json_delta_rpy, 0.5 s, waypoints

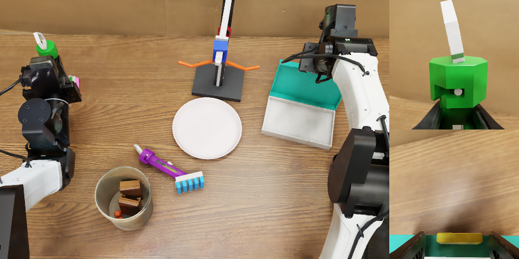R 556 -316 150, 55 -14 -82, -25 -97 0, 54. L 476 297 242, 98 20 7, 20 -98 1, 24. Camera -2 -2 867, 46 -1 -89, 1 -100 1

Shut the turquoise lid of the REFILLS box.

{"right": {"position": {"x": 4.0, "y": -1.1, "z": -10.0}, "rotation": {"roll": 0.1, "pitch": 0.4, "yaw": 0.0}, "grip": 0.54}, "left": {"position": {"x": 0.0, "y": 0.0, "z": 0.1}, "grip": 0.00}}
